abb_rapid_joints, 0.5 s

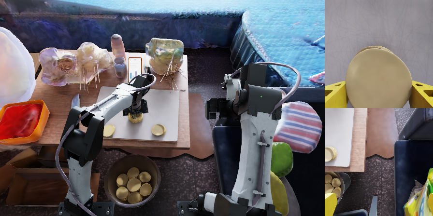R joints -13 77 97 -84 -5 -11, 272 -276 326, 45 -2 -89, -1 -100 2, 94. L joints -25 120 93 -47 -11 -34, 433 61 85, 34 6 -94, 17 -98 0, 58. Camera -85 -40 880, 56 -3 -83, -1 -100 3
T_ROB_R: MoveAbsJ [-12.8,76.7,97.2,-84.0,-4.5,-11.1], vmax, fine, tool0;
T_ROB_R: g_MoveTo 94.0;
T_ROB_L: MoveAbsJ [-25.4,119.7,92.7,-46.7,-11.0,-33.7], vmax, fine, tool0;
T_ROB_L: g_MoveTo 58.2;

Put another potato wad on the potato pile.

T_ROB_L: MoveAbsJ [-25.4,119.8,92.7,-46.7,-11.0,-33.3], vmax, fine, tool0;
T_ROB_L: g_MoveTo 85.9;
